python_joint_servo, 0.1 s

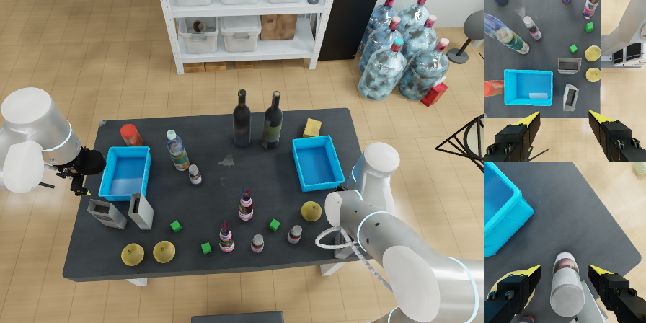R joints 72 -40 -81 131 -7 49 41, 507 -425 81, 2 1 -100, -64 -77 -2, 73. L joints -16 -11 8 83 47 -4 82, 552 447 316, 0 0 -100, -100 -1 0, 70. Camera 95 -17 1204, 50 -2 -87, -4 -100 0
right.servo_j([1.248, -0.700, -1.412, 2.290, -0.125, 0.851, 0.711])
right.gripper.move(0.073)
left.servo_j([-0.284, -0.200, 0.144, 1.451, 0.817, -0.070, 1.428])
left.gripper.move(0.070)

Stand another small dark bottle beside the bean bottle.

right.servo_j([1.174, -0.720, -1.353, 2.298, -0.120, 0.895, 0.716])
right.gripper.move(0.071)
